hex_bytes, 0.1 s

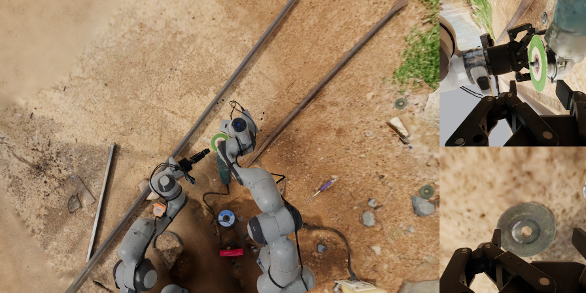R 81 1535 149, 0 100 -1, 46 -1 -89, 88. L -75 1427 48, 81 17 56, -24 97 4, 55. Camera 1548, 0 100 5, 100 0 0

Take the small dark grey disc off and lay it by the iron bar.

800800800800800800000800800800800800800625
